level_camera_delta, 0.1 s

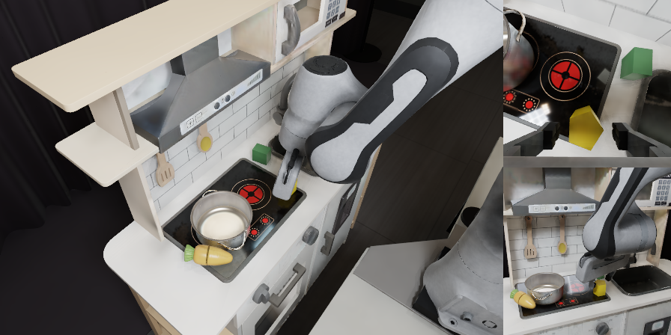R 78 585 537, -14 99 5, 33 0 94, 61. Camera 953, 0 72 69, 100 1 0

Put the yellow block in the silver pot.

R500507501500500500501
